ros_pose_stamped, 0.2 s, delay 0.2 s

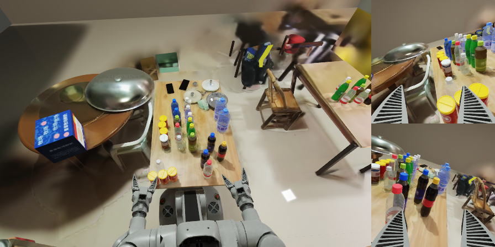R 355 -264 254, 92 -1 -40, 12 -95 30, 119. L 363 261 270, 93 1 -36, -9 -96 -27, 118. Camera -74 28 1301, 62 -3 -78, -7 -100 -3
right_pose: {position: {x: 0.3546, y: -0.2644, z: 0.2536}, orientation: {x: 0.825, y: 0.133, z: 0.541, w: 0.093}}
right_gripper: {position: 0.1189}
left_pose: {position: {x: 0.3626, y: 0.2612, z: 0.2702}, orientation: {x: -0.818, y: 0.115, z: -0.557, w: 0.086}}
left_gripper: {position: 0.1183}

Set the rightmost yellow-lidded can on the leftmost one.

right_pose: {position: {x: 0.3554, y: -0.2216, z: 0.2325}, orientation: {x: 0.811, y: 0.176, z: 0.557, w: 0.040}}
left_pose: {position: {x: 0.3676, y: 0.2966, z: 0.2700}, orientation: {x: -0.820, y: 0.091, z: -0.555, w: 0.104}}
